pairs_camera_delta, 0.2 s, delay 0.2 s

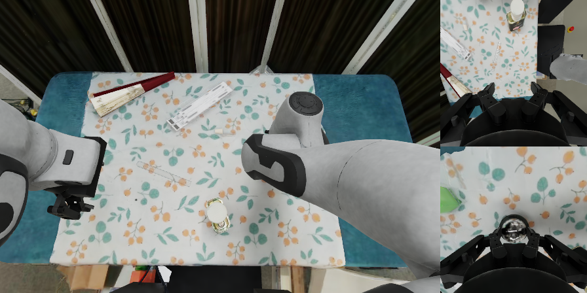R 167 37 801, -2 39 92, -23 90 -38, 59. L -265 80 511, 1 36 93, -5 93 -36, 85. Camera 820, 1 -37 -93

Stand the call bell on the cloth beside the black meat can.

R: position x=-1 y=+149 z=-67 rotation rx=+0.7 ry=-0.7 rz=-2.2 grip=-40
